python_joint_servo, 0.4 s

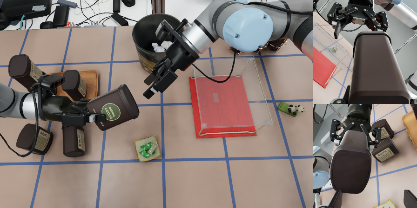R joints 99 -72 85 -75 -40 -82, 465 47 298, -43 72 -55, 81 4 -59, 88. L joints -65 -97 -113 -140 31 127, 401 158 282, -10 -99 -8, -70 1 71, 66. Camera 183 1 804, 42 3 -91, -1 -100 -4
right.servo_j([1.721, -1.258, 1.480, -1.315, -0.693, -1.425])
right.gripper.move(0.088)
left.servo_j([-1.142, -1.691, -1.976, -2.451, 0.536, 2.208])
left.gripper.move(0.066)

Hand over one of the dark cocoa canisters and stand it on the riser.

right.servo_j([1.703, -1.311, 1.548, -1.218, -0.572, -1.378])
left.gripper.move(0.026)
